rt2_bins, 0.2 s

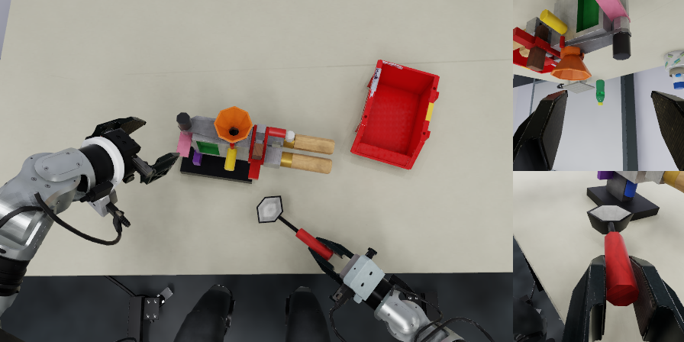R 217 -101 72, 57 79 -22, 82 -56 9, 17. L 325 146 238, 56 -43 -71, 62 79 1, 64. Camera 137 -6 823, 26 2 -97, 8 -100 0

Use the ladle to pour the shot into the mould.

0 128 125 123 128 132 123 250 128 128 128 128 128 128 58
